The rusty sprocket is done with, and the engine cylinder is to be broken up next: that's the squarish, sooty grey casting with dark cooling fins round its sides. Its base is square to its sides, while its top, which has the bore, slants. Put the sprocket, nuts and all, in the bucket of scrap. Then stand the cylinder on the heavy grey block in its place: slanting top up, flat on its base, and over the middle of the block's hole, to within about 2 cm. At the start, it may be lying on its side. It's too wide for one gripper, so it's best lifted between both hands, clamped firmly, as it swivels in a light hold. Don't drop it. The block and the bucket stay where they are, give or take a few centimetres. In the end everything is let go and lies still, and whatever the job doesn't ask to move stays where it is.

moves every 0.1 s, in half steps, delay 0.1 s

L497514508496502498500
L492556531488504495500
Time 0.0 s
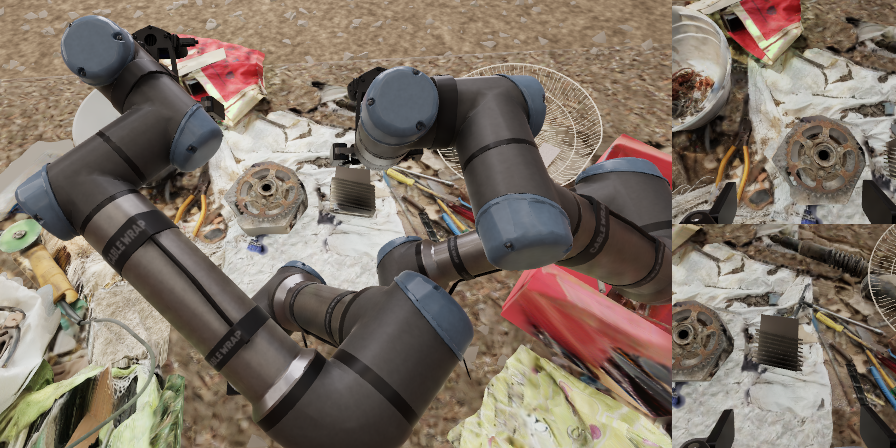C560 R514646358498588547600499505087 L429643381496587549600501505088

L490618561475508492500
L498694592461512490500
L519766615447516491500
L524728595455514493500
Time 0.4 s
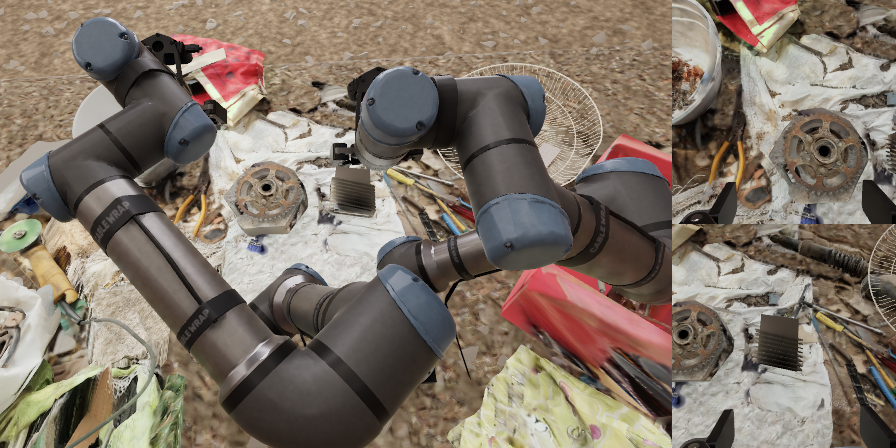C560 R514646358498588547600499505087 L428655388501591541600499502088

L554766591450518497500
L550698559464514500500
L573734551458516505500
L593752536456518509500
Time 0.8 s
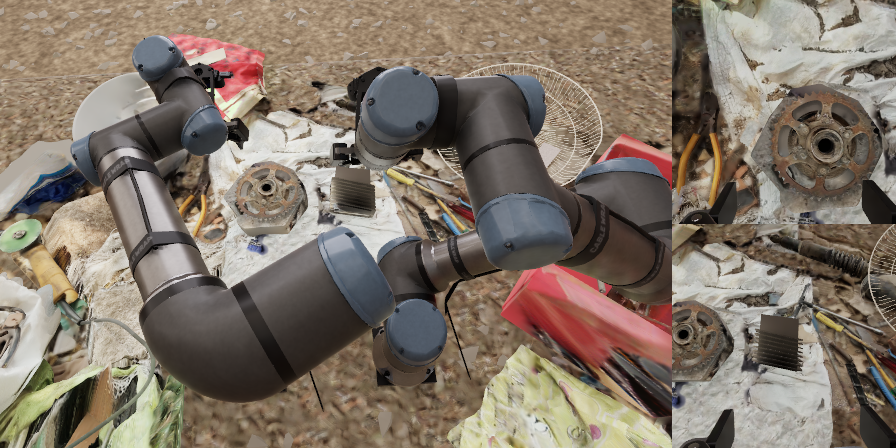C560 R514646358498588547600499505087 L432684399505597523600496495088

L578704525464514508500
L583698513467516510500
L568654502473512510500
L548610499480510507500
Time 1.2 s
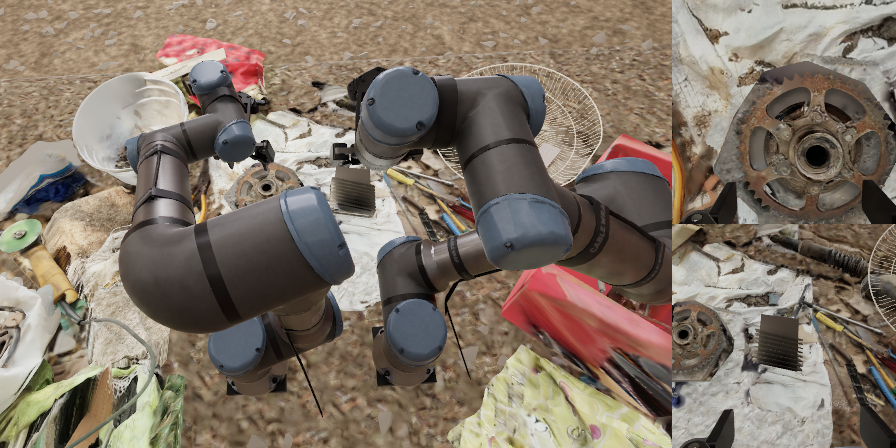C560 R514646358498588547600499505087 L442710403502600507599498489088

L532570496488506505500
L516538497494502502500
L508518497
L504510498
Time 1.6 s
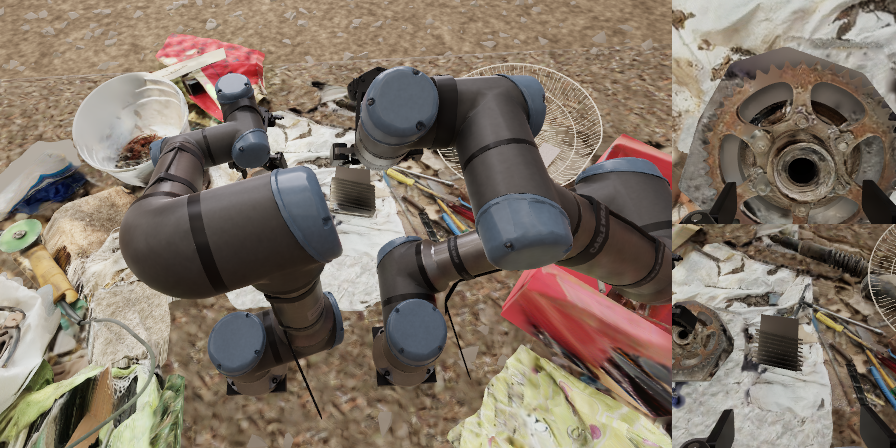C560 R514646358498588547600499505087 L446720402500600500599500486088

L502504500
hold
hold
hold
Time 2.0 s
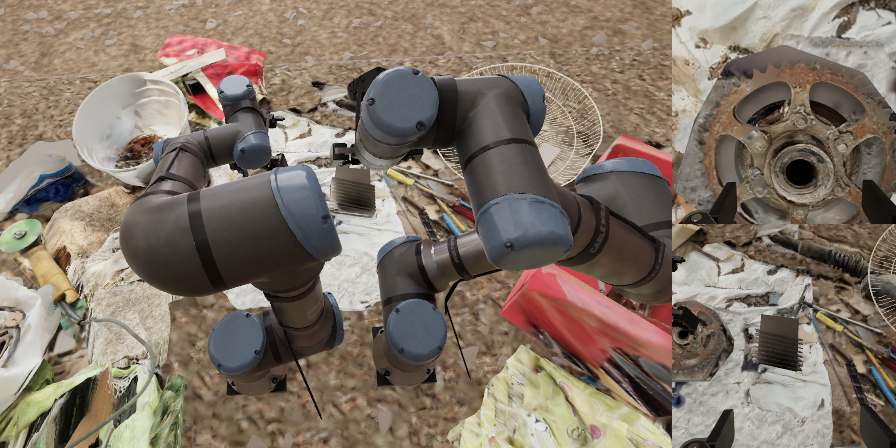C560 R514646358498588547600499505087 L447721402500600500599500487088

hold
R500500500500500500460 L500506500
R500500500500500500460 L500514500
R500500500500500500460 L502520500
L502524500
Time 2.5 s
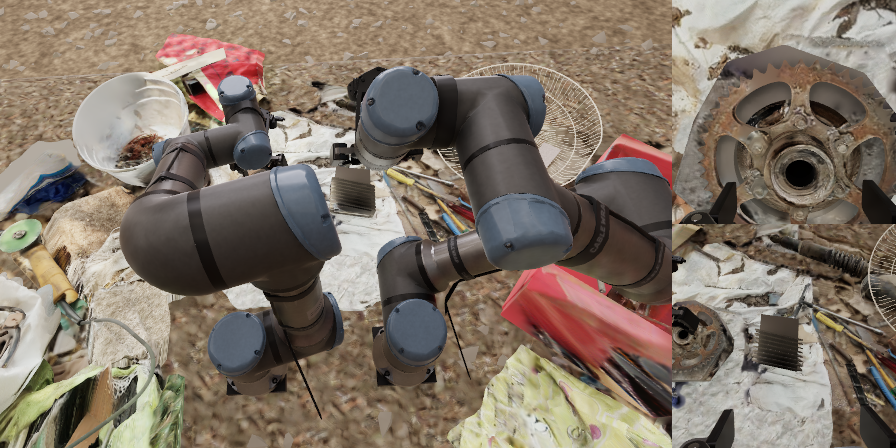C560 R514646358498588547600499505082 L447722402500600500599500487088

R500500500500500500460 L502520500
R500500500500500500460 L502520500
R500500500500500500460 L502518500
R500500500500500500460 L502518500498502500500
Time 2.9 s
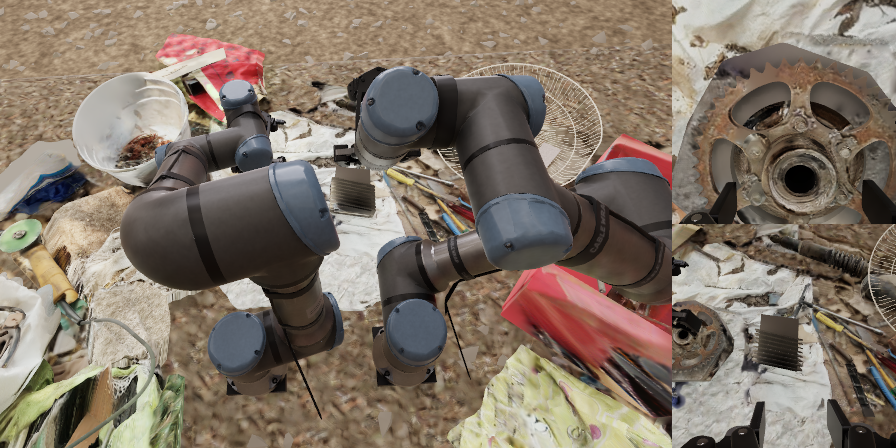C560 R514646358498588547600499505044 L447725402500600500599500487088

R500500500500500500460 L502514498
R500500500500500500471 L500514498
R500500500500500500485 L500512498
R500500500500500500492 L500512500
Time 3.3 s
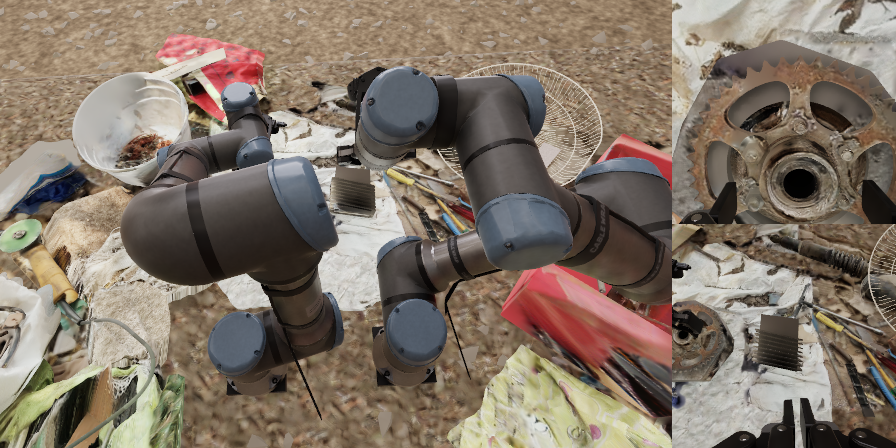C560 R514646358498588547600499505006 L447726402500600499599500486088

L500512500
L500512500
L500510500
L500508500
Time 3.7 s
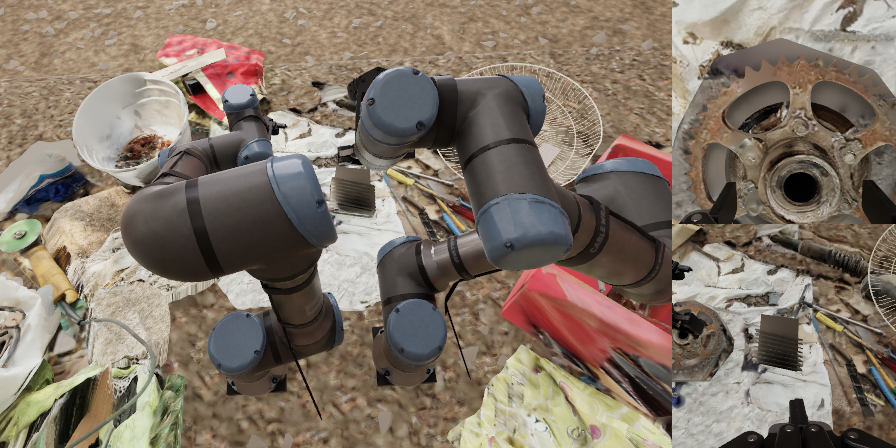C560 R514646358498588547600499505000 L447728402500600499599500486088

L500508500
L500508500
L500508500
L500508500
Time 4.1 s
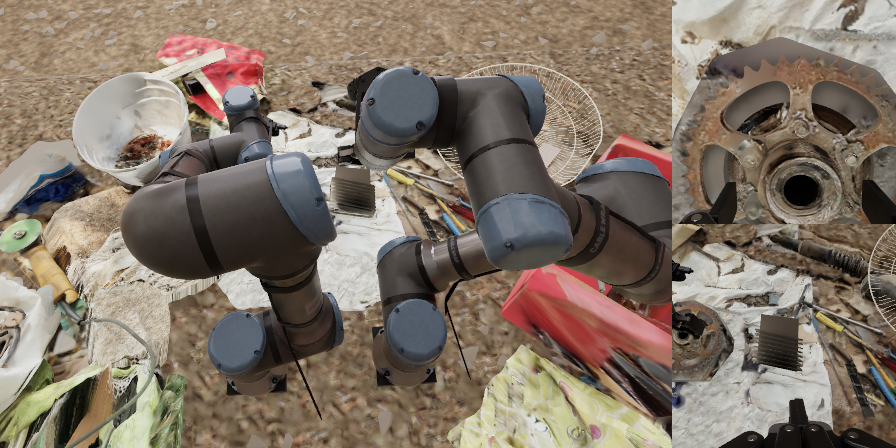C560 R514646358498588547600499505000 L447729402500600499599500486088

L500508500
L500508500
L500508500
L500508500
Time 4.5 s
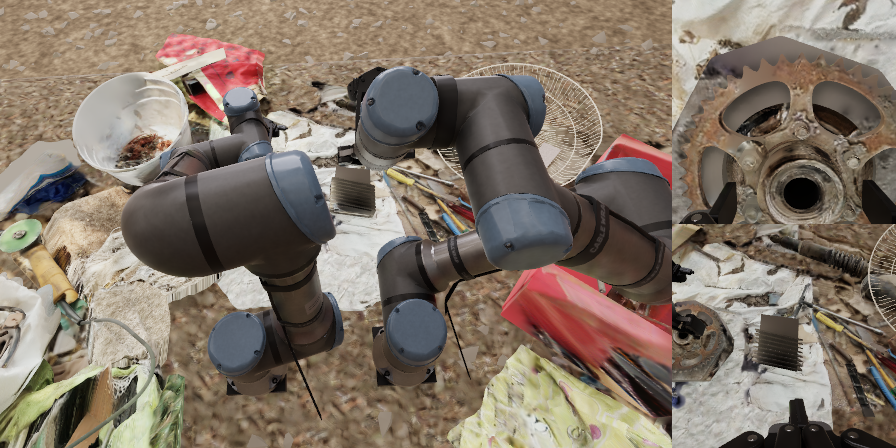C560 R514646358498588547600499505000 L447730402500600499599500486088

L500506500
L500504500500500500460
L500502500500500500460
L500502500500500500460
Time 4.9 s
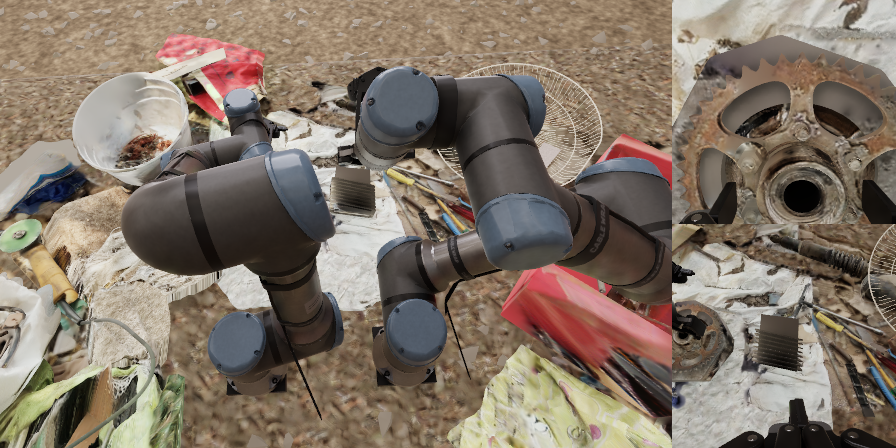C560 R514646358498588547600499505000 L447731402500600499599500486088

L500500500
L500500500500500500460
L500500498500500500460
L500498498500500500460
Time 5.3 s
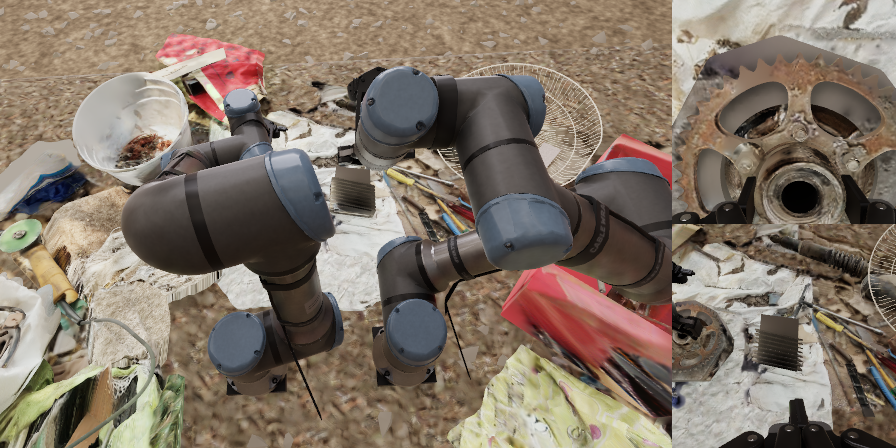C560 R514646358498588547600499505000 L447731402500600499599500486063

L500498498500500500460
hold
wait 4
L500484502
L500472502
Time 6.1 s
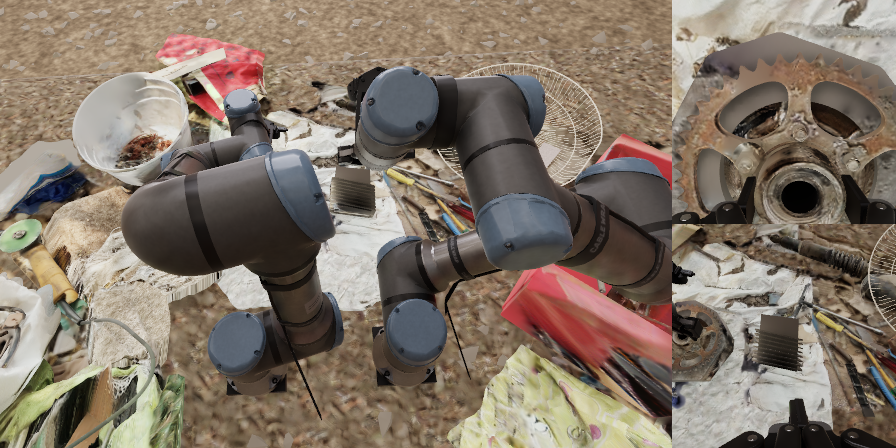C560 R514646358498588547600499505000 L447731402500600499599500486063

L500442504
L498416506
L495394508
L493382508
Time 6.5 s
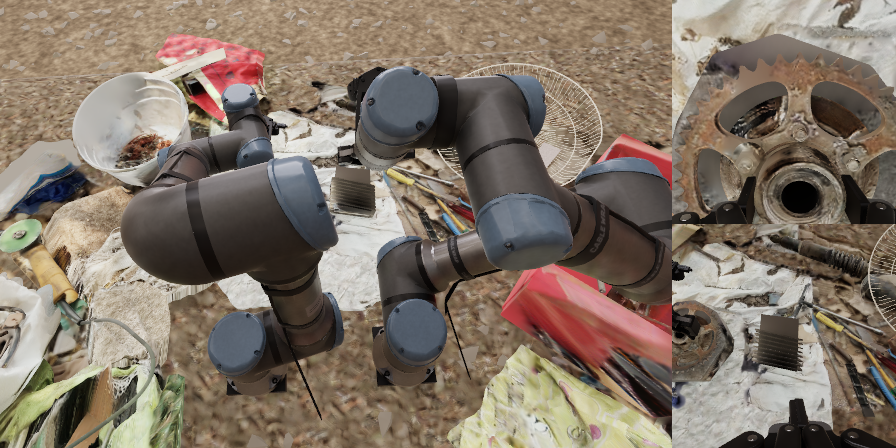C560 R514646358498588547600499505000 L447726401500600498599500486063

L471366520
L450356529
L428348539
L413342546
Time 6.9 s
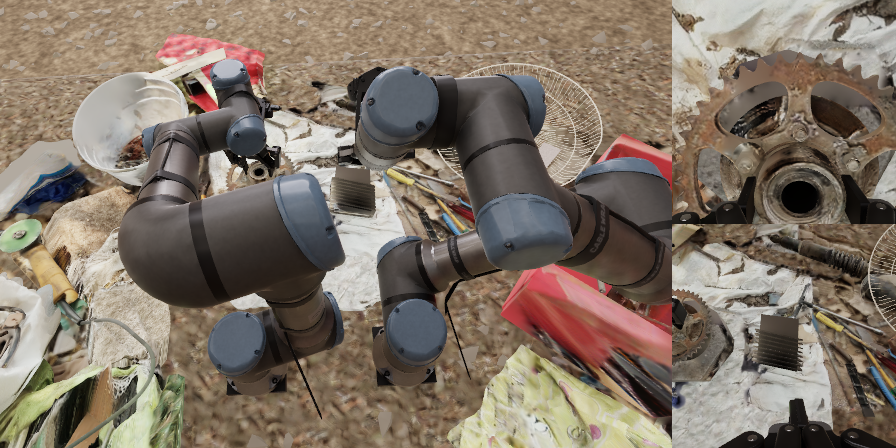C560 R514646358498588547600499505000 L445711403500600498599500486063

L428378537
L422376539
L418374541
L419376543
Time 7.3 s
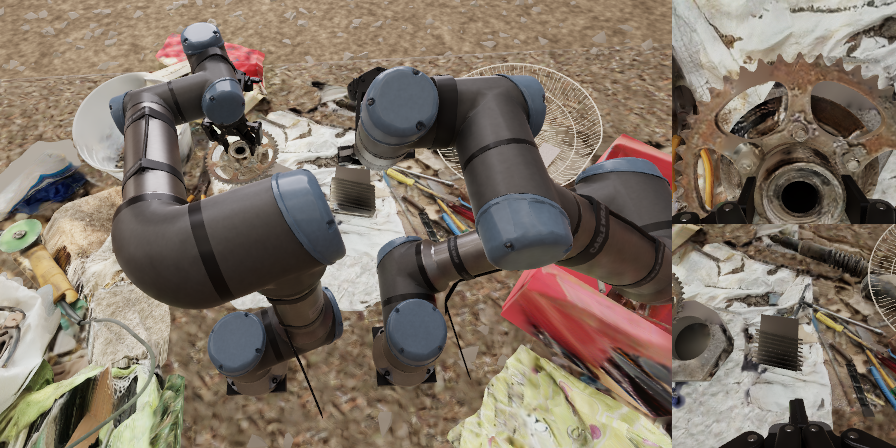C560 R514646358498588547600499505000 L435695407500600499599500486063

L420380541
L440410532
L459440523
L477466514
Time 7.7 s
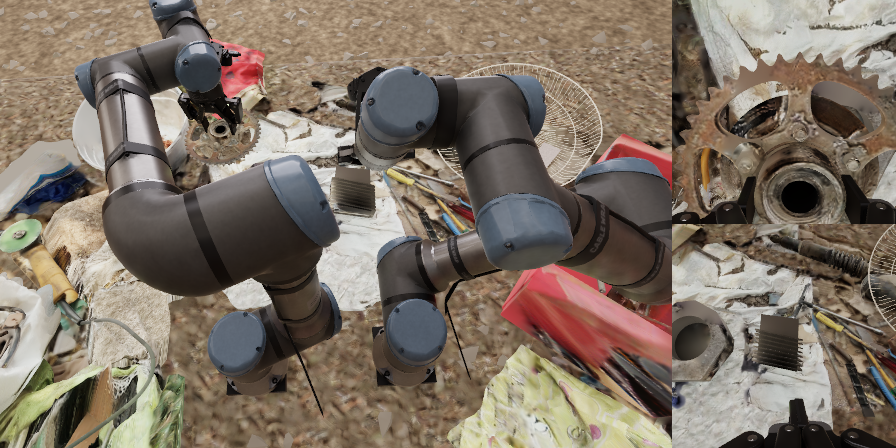C560 R514646358498588547600499505000 L426681412500600499599500486063

L487482509
L492490507
L496494504
L498498504
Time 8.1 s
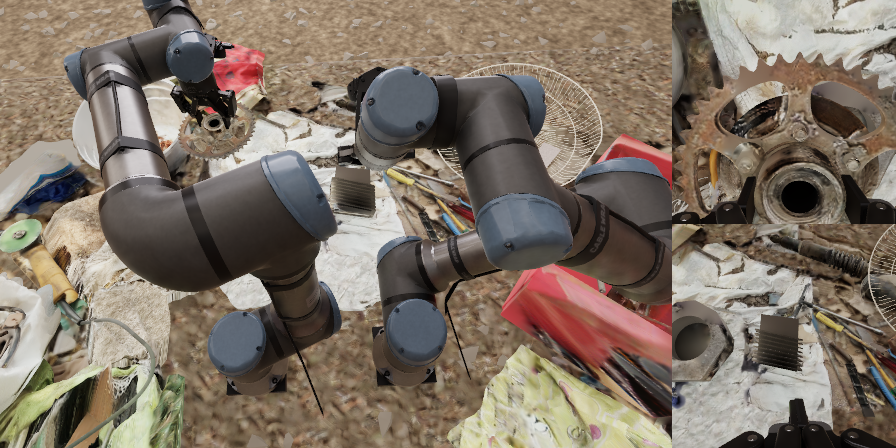C560 R514646358498588547600499505000 L424678413500600499599500486063

hold
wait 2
L492500507
L468492528500492500490
L430482559500484500490
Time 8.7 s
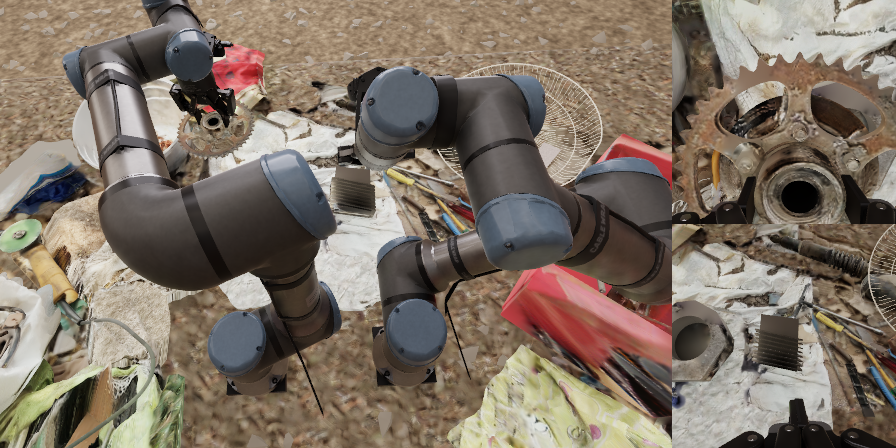C560 R514646358498588547600499505000 L424678414500600499599500486063

L380470592500474500490
L331466619500464500490
L286470638500456500490
L323478610500464500490
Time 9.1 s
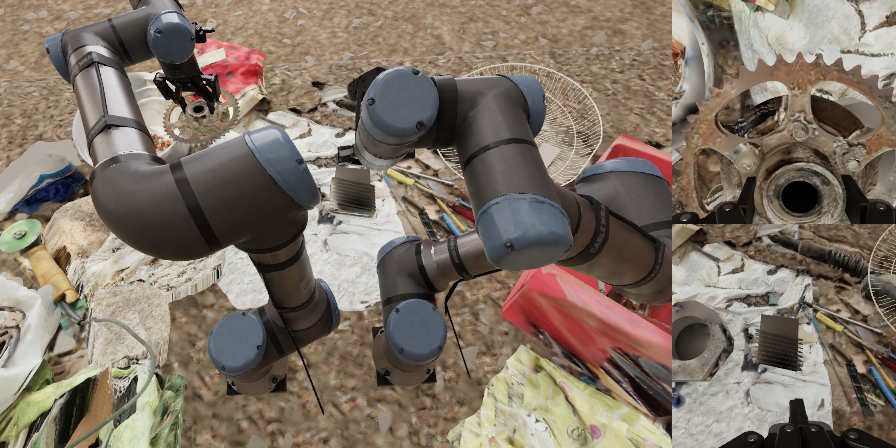C560 R514646358498588547600499505000 L411675424500600499600500495063

L301488609500460500490
L282502604500456500490
L258512602500452500490
L305514577500462500490
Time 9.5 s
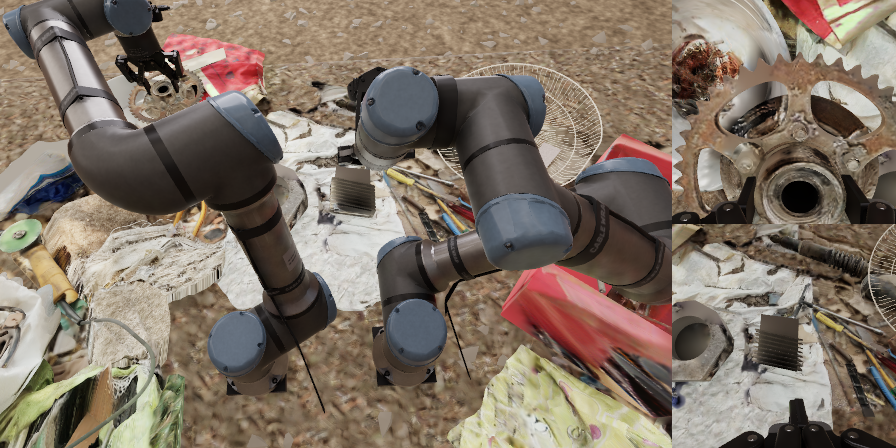C560 R514646358498588547600499505000 L387673438500600500599500513063

L304524563500462500490
L319530548500466500490
L332532539500468500490
L363528527500474498490
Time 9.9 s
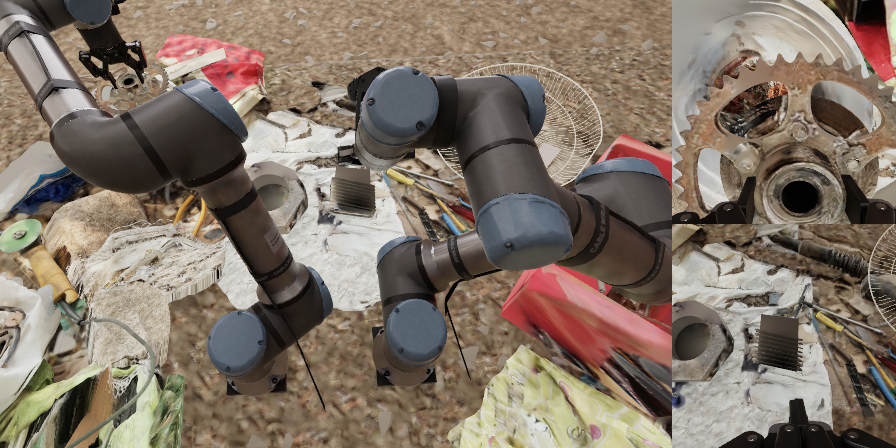C560 R514646358498588547600499505000 L362675447500600500596500529063

L407520516500482498490
L444512508500490498490
L472506504
L488502501
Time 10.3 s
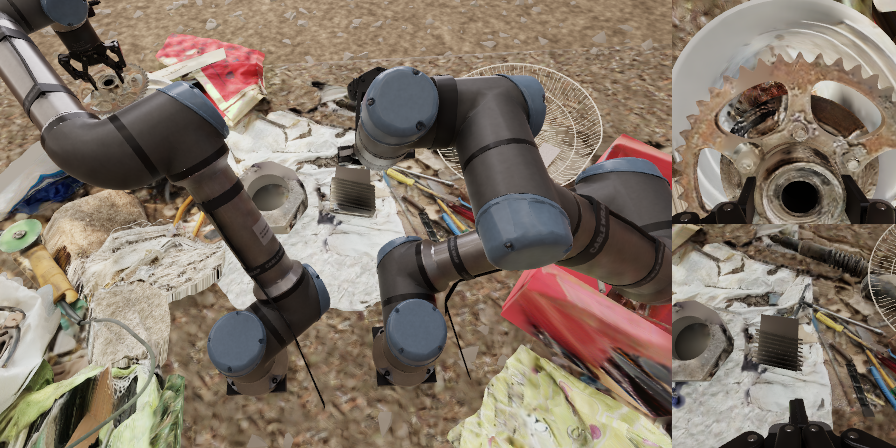C560 R514646358498588547600499505000 L349678450500600500593500537063

L496500500
L498500498
hold
hold
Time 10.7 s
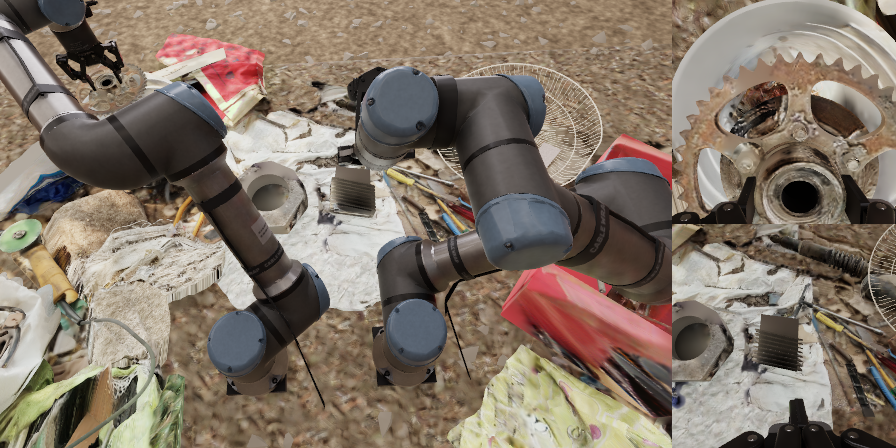C560 R514646358498588547600499505000 L348678450501600500593500537063

L498524502
L491582511
L485664517
L487744515
L493714510
L502740498
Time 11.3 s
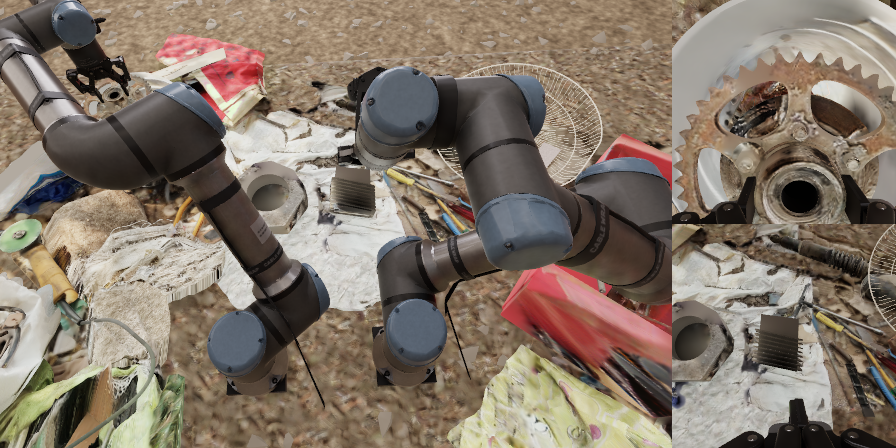C560 R514646358498588547600499505000 L346694452501600500593500537063

L513734487
L517704483
L517650483
L513594487
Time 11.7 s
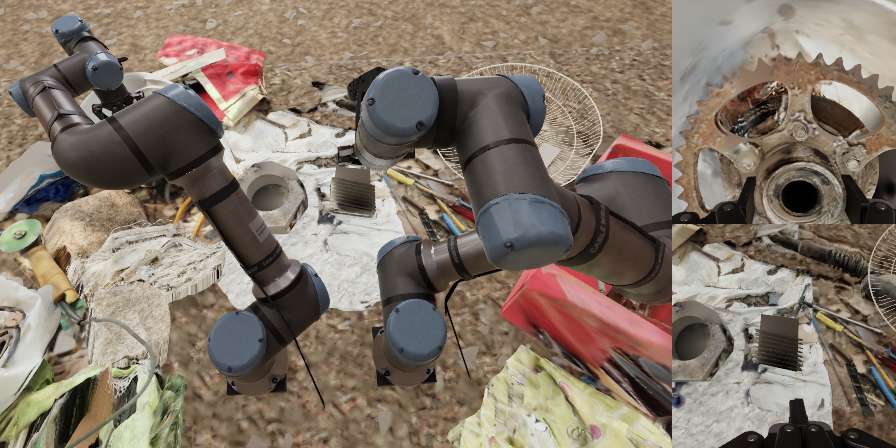C560 R514646358498588547600499505000 L347721451501600500593500537063

L509552491
L506526496
L504514498
L502508498
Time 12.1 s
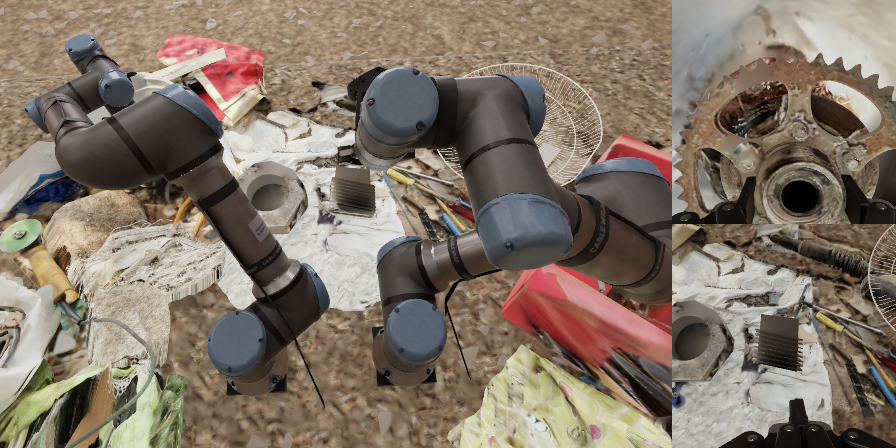C560 R514646358498588547600499505000 L348730450501600500593500537063

L502502500
hold
hold
L500498500
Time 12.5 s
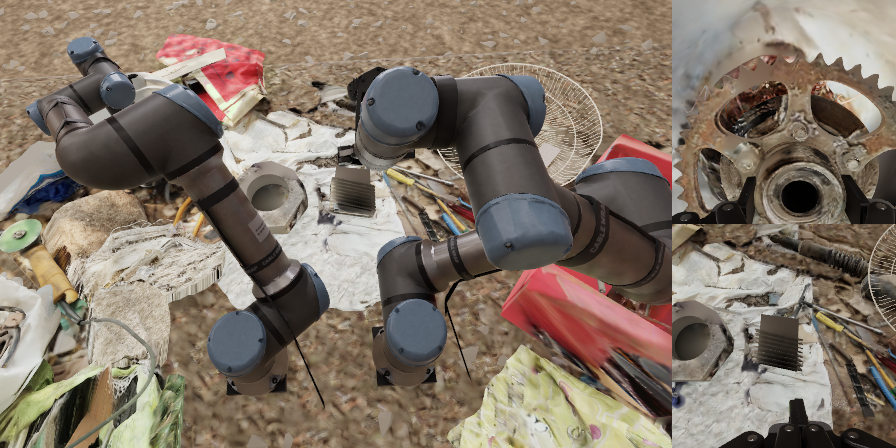C560 R514646358498588547600499505000 L348731450501600500593500537063

L500500500
L500502500
L500504500
L500506500
L500508500
L500506500
L500508500
L500508500
L500508500
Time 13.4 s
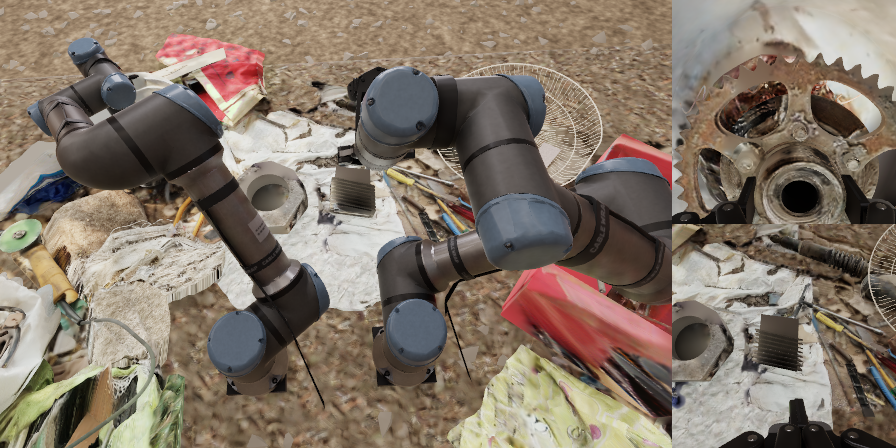C560 R514646358498588547600499505000 L348731450501600500593500537063

L500508500
L500510500
L498510500
L498508500
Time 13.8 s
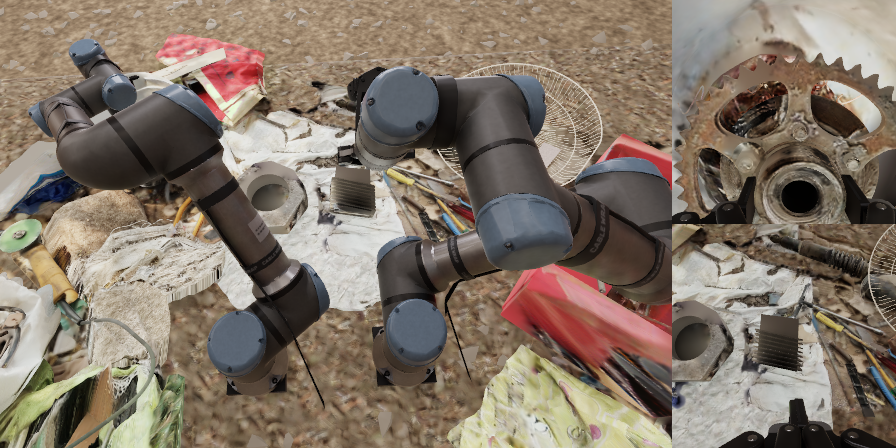C560 R514646358498588547600499505000 L348732450501600500593500537063

L498508500
L500508500
L500508500
L500510500
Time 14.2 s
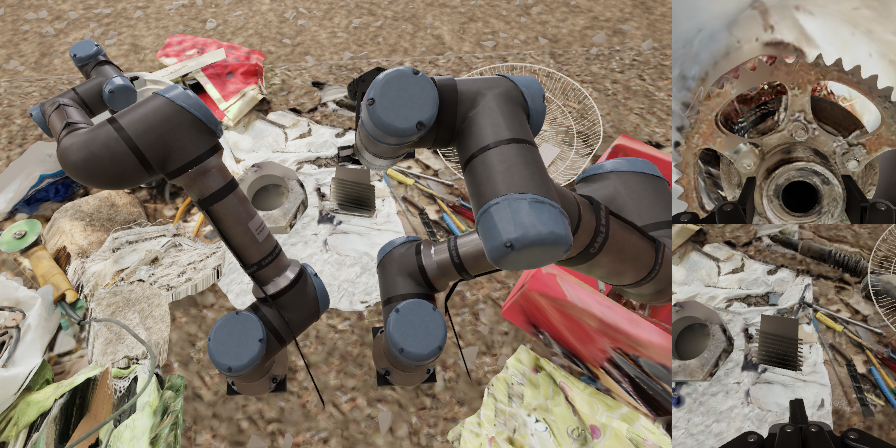C560 R514646358498588547600499505000 L348733450500600500593500537063

L500512498
L500512498
L500514498
L502514498
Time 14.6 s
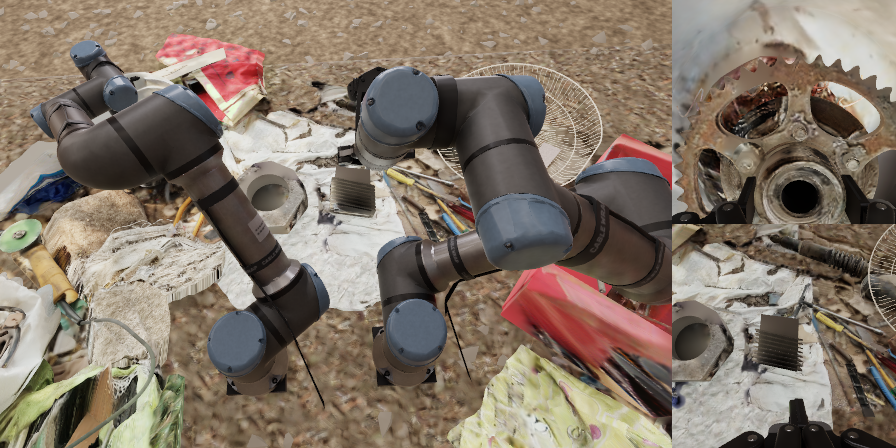C560 R514646358498588547600499505000 L348733450500600500593500537063

L502516496
L502516496
L502518494
L502518494
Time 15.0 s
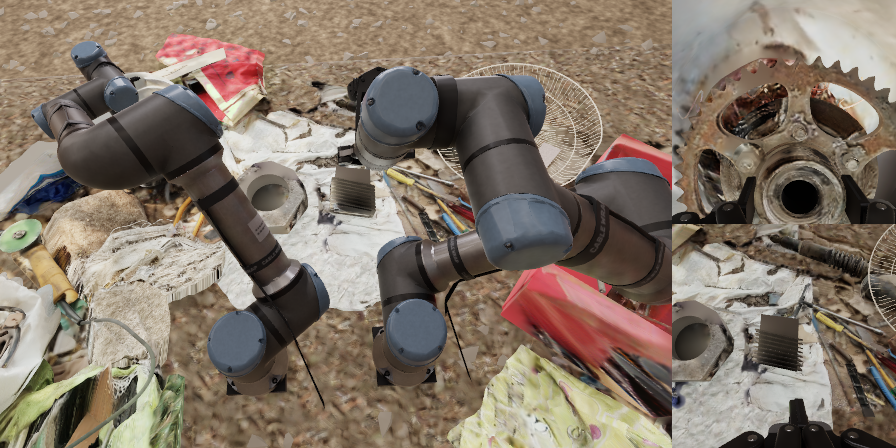C560 R514646358498588547600499505000 L348734451500600501593500537063

L502520494
L500500500500500500490
L500500500
hold
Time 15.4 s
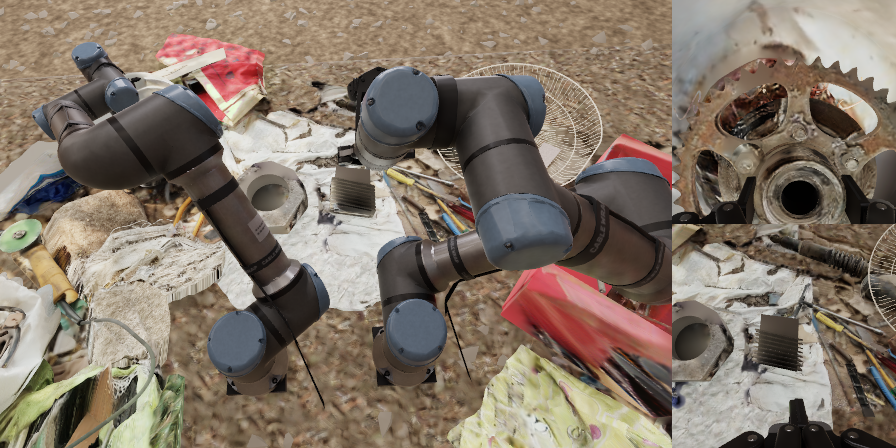C560 R514646358498588547600499505000 L348734451500600501593500537063

hold
L500500500500500500525
R500502500500502500500 L500500500500500500525
R500506500498504502500 L500500500500500500525
R502508500 L500498500500500500525
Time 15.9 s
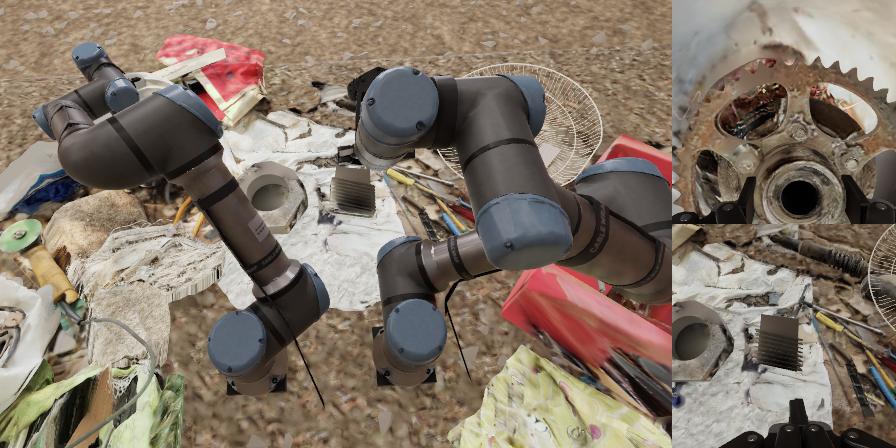C560 R514646358498588547600499505000 L348734451500600501593500537064

R502514500494510504500 L500498500500500500522
R502520502492512505500 L500496500500500500505
R502522502492514507500 L500484498
R500524504492514507500 L500472498
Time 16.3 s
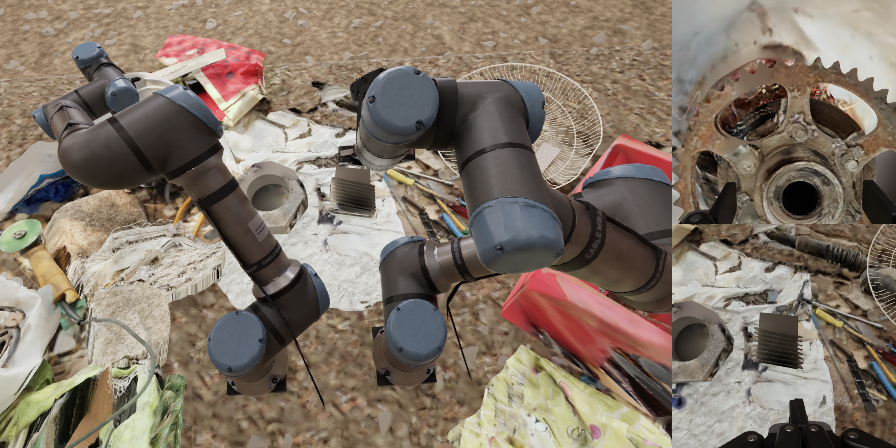C560 R515647358498589546600501502000 L348734451500600501593500537088

R500522504494512506500 L500462498
R500522504494512506500 L500456500
R500520504494512506500 L500452500
R500520504494512506500 L500452500
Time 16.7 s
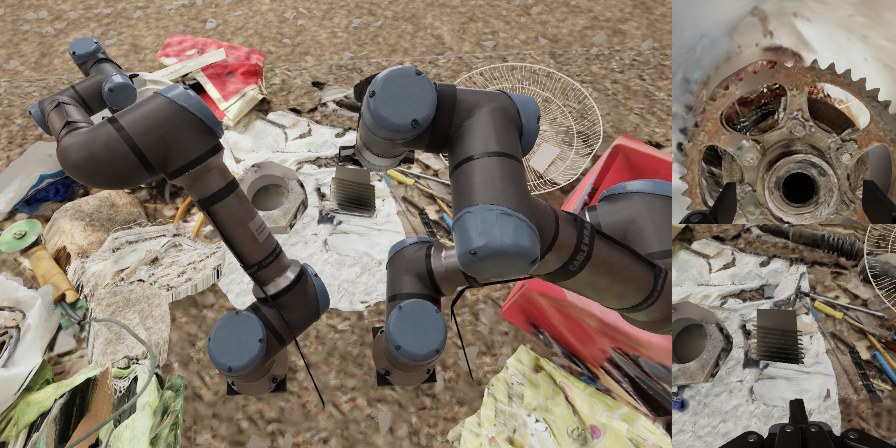C560 R515649358498590543600504496000 L348730451500600501593500537088

R500518506494510504500 L502452498
R500518506494510504500 L504452498
R501518508494510504500 L506450498
R501518508496510506500 L508450497
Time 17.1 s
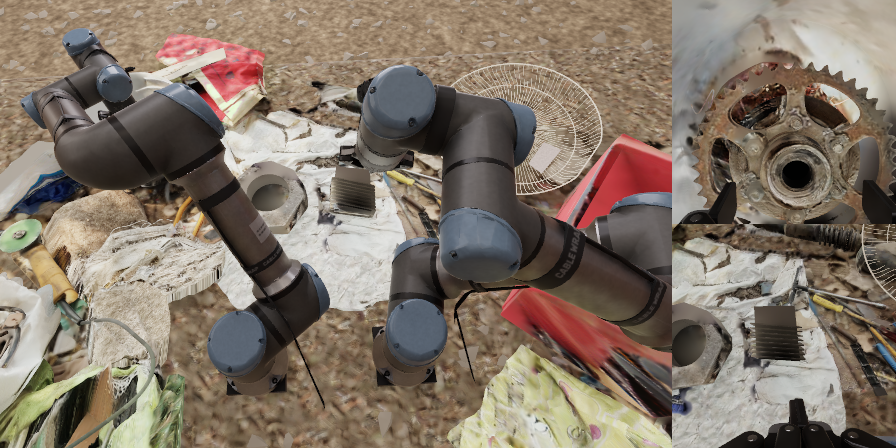C560 R515652359498591541599506491000 L348725450500600501593500537088

R501518508496510506500 L508450497
R501518508496510506500 L508450497
R500518506496510506500 L508450499
R500514506496508504500 L506460500
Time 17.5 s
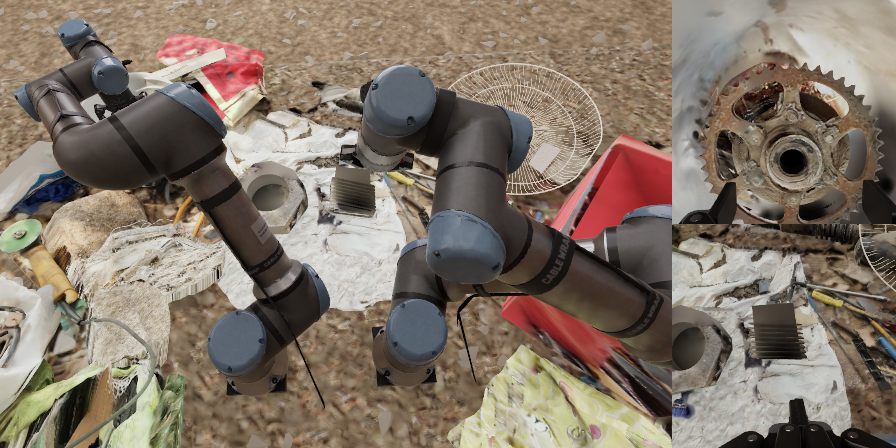C560 R515654360498592540599508487000 L349719450500600501593500537088

R500514506496508504500 L508460497500500500460
R500514506496506504500 L510460497500500500460
R500516506496508504500 L514458497500500500460
R501516508496508506500 L516456497
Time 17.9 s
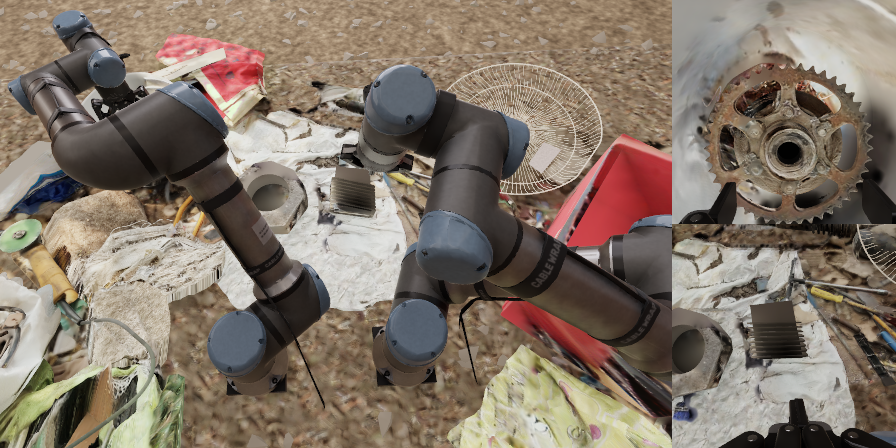C560 R515655361497592539598510483000 L350714450500600501593500537081

R501516508496508506500 L518454497500500500460
R501516508496508506500 L518452495500500500460
R501518508496508506500 L518452495500500500460
R501518508496508506500 L518454495500500500460
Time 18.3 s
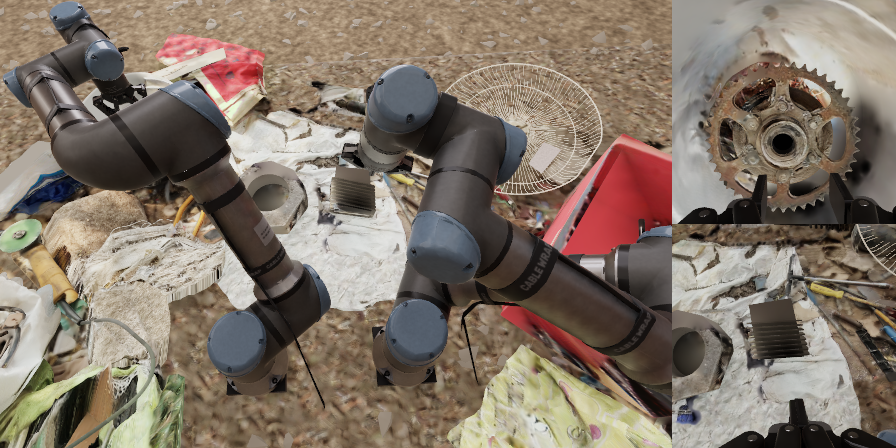C560 R516657362496593538597513480000 L352708450500600501593500537043

R501518508496508506500 L520454495500500500463
R501518508496508506500 L522456495500500500478
R501518510496508506500 L524456494500500500490
R501518510496508506500 L526458494500502498493
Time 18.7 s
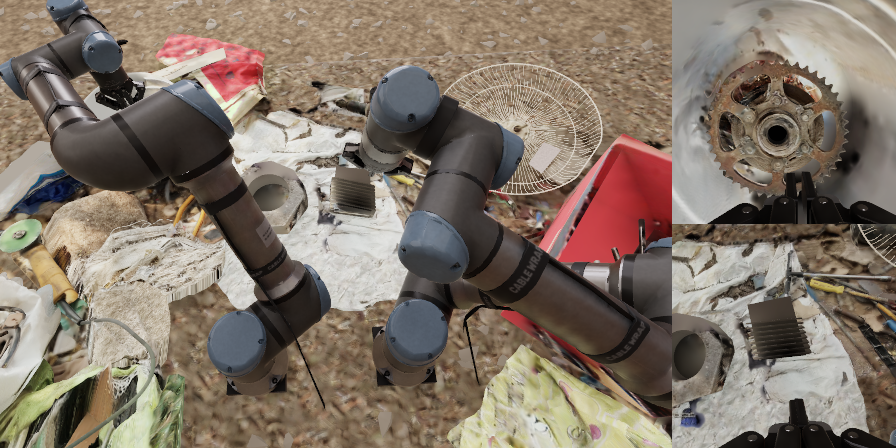C560 R516659362495593537596515476000 L354703449500600501593500537005

R501518510494508506500 L526458494
R501518510494508506500 L528458494
R501518510494508506500 L528458494
R501516508496508506500 L526462494
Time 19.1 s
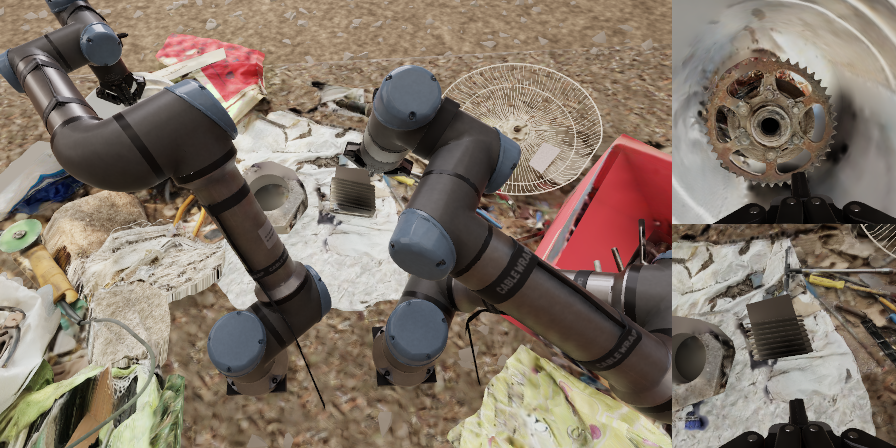C560 R516661364493593535595517473000 L357698449500600501593500536000

R501518508496508506500 L528466494502504500500
R501518510496508506500 L532468494502506500500
R501520510497510508500 L534470494504508498500
R501522512495510508500 L538472492504508498500
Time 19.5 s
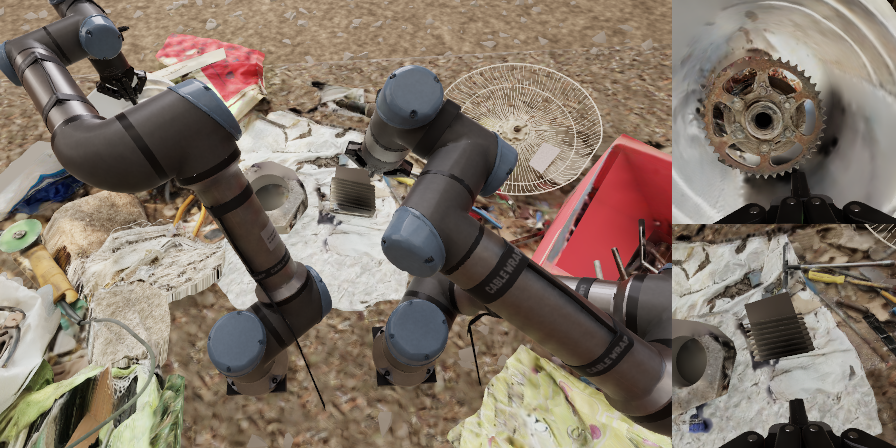C560 R516663365492594534593519469000 L360693448500600502594499535000

R501522512495510508500 L539472489504510498500
R501522512495510508500 L541472489504510498500
R501520510496508506500 L536478492502508498500
R501520510497508508500 L537482490504510498500
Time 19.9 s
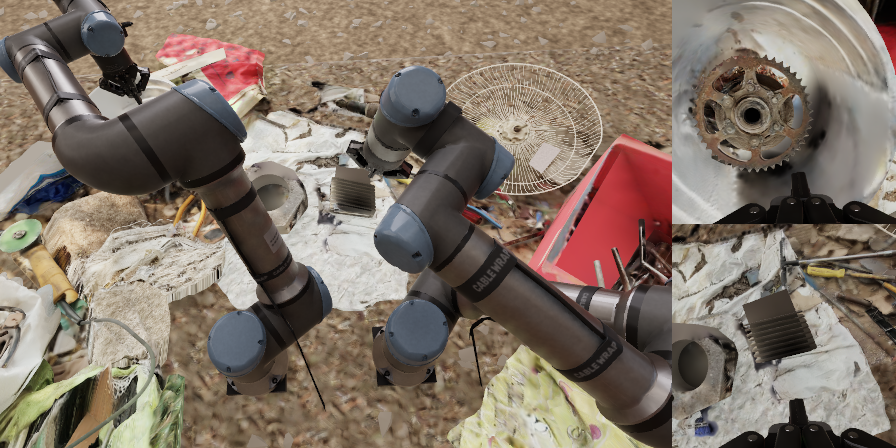C560 R516665366490594532591522465000 L365690447501600503595498532000

R501522510497508508500 L539486489504512496500
R501522512495508508500 L543488489506516496500
R501524512495510508500 L545490489506518496500
R501524514495510510500 L547490489508518495500
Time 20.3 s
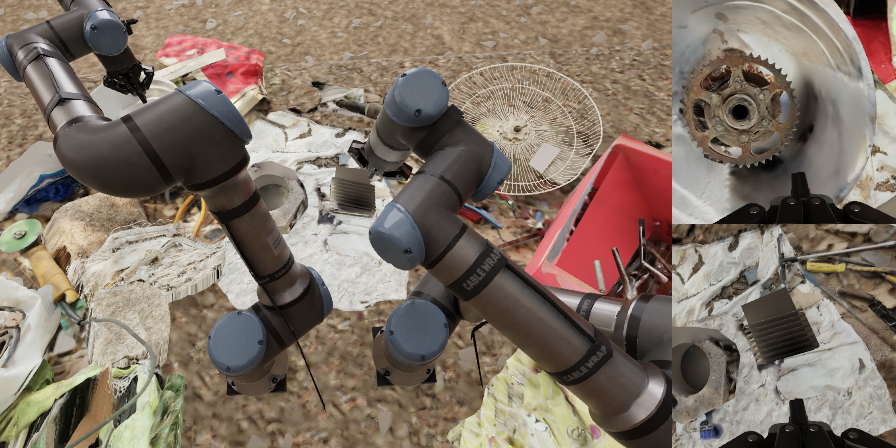C560 R516668367488594531589524461000 L369687446502600505596496527000

R501524512495510508500 L543492489506518496500
R501524512495510508500 L543494489508518495500
R503524512495510508500 L545498487508520495500
R503526514495510510500 L547500487508520495500
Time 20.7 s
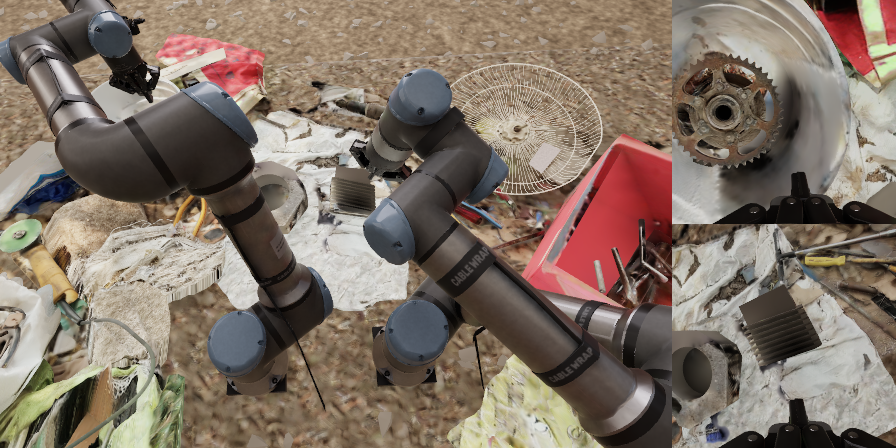C560 R516670369486594530586527457000 L374686445504600508598494519000

R503526514493510510500 L549502487508522495500
R503526514493510510500 L549502487508522495500
R503524512495508510500 L543502487508520497500
R503524512495508510500 L543504487508520497500
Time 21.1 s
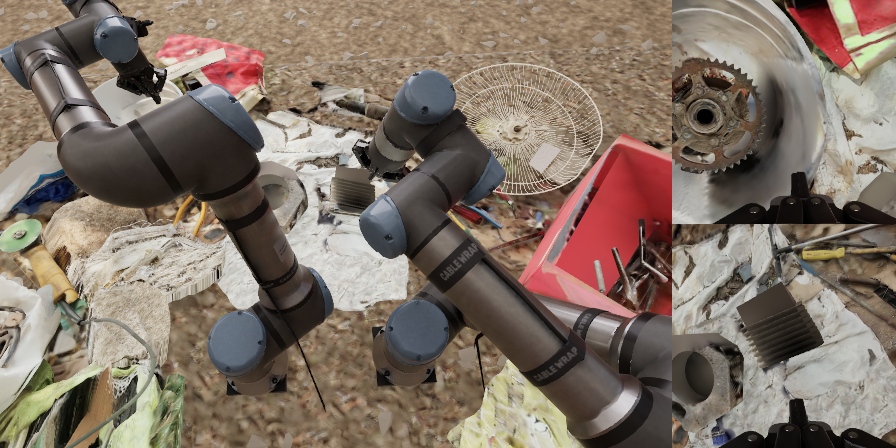C560 R517673370483594528583529452000 L380686444507599511599492510000

R505524512495508510500 L545504487508520497500
R505526514495510510500 L547506487510522497500
R505528514493510510500 L547506485510522495500
R505528514493510510500 L549508485510522495500
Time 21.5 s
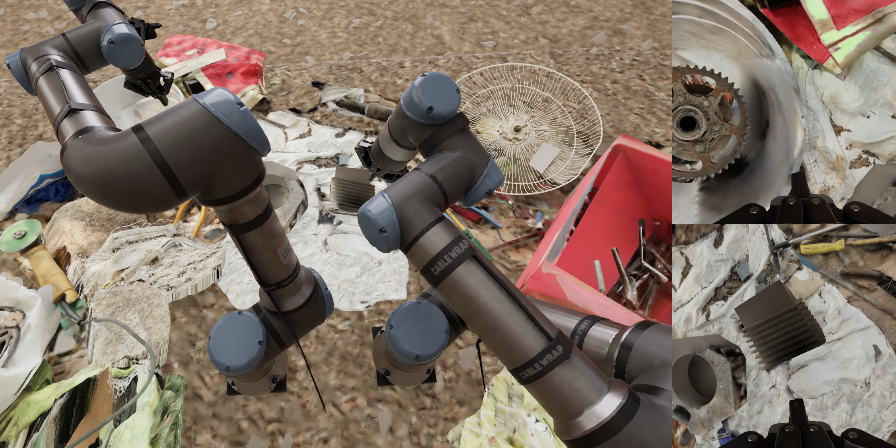C560 R517676372480594527580532449000 L385686442509599514600491502000

R505524512495508508500 L543506487508520495500
R507524514495508508500 L543508487508520497500
R507524514495508508500 L543510485508520497500
R509526513493510510500 L545510485508522497500
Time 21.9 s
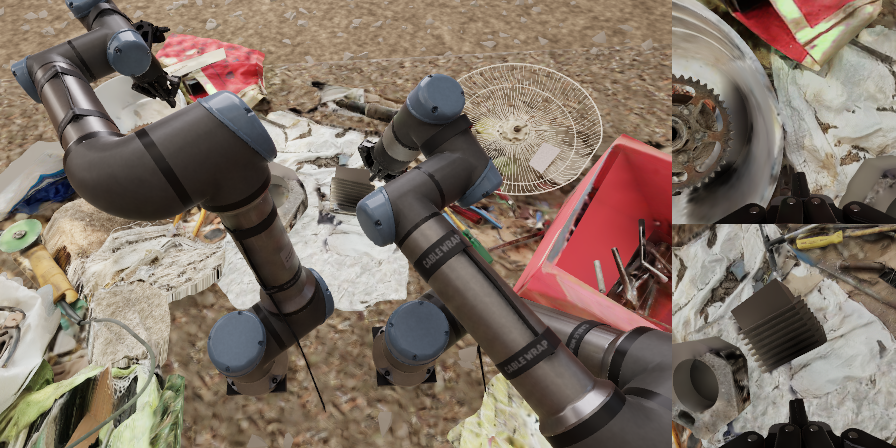C560 R518679373477594525576533445000 L391686441512598516599489493000

R509528513493510510500 L547512485508522497500
R509528513493510510500 L547512485510522497500
R509524513495508510500 L541510485508520497500
R509524513495508510500 L541512485508520497500
